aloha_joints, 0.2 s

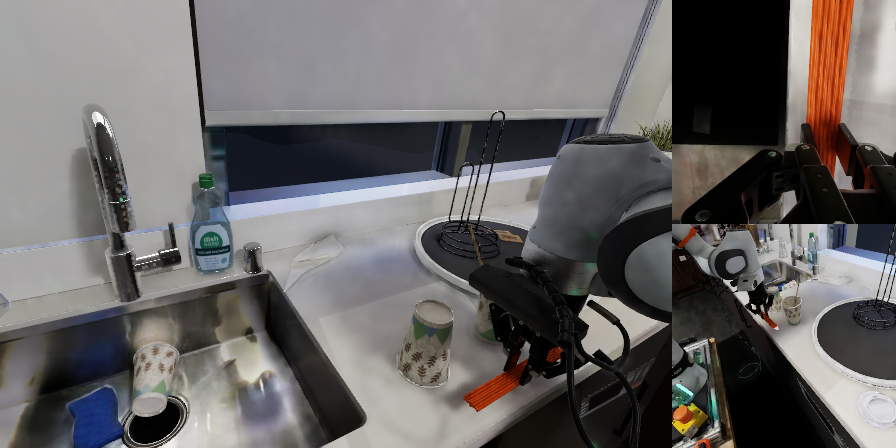R joints 9 -2 11 -157 -3 156 104, 377 136 50, 2 -1 -100, 99 13 2, 22. Camera 134 551 446, 84 -36 -41, -37 -93 6
[0.149, -0.037, 0.197, -2.733, -0.056, 2.716, 1.816, 0.25]

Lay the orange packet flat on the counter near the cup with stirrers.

[0.136, 0.127, 0.190, -2.635, -0.112, 2.765, 1.855, 0.00]
